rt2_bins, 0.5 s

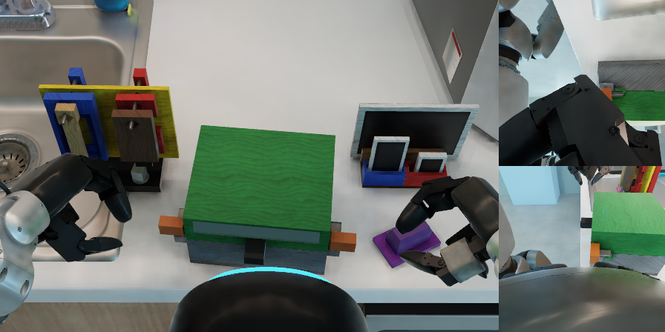R 268 -143 108, -2 91 -42, 100 2 -2, 26, tips -43 66 121, -38 99 115, -61 44 48. L 278 166 105, -14 -77 -62, 99 -16 -2, 26, tips 39 70 122, 40 102 116, 60 45 48. Camera -114 -2 757, 59 3 -81, 4 -100 -2

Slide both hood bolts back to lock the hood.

0 123 120 134 128 128 128 169 128 128 128 128 128 128 128 128 128 123 132 137 126 126 127 172 128 128 128 128 128 128 128 128 128
